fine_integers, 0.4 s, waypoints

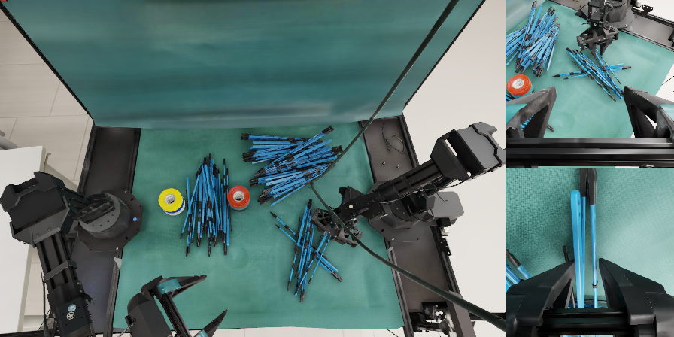R -74 -237 17, -6 4 -100, -56 -83 0, 18. L -258 96 365, 49 -76 -43, -84 -55 1, 70. Camera -287 19 980, 43 -2 -90, -4 -100 0
-7370,-23741,1676,-29859,9135,1019,1799,-25830,9611,36511,20227,-10865,12604,7006

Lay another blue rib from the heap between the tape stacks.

-7280,-24013,5640,-29944,9150,698,0,-25847,9587,36498,20237,-10879,12605,7020
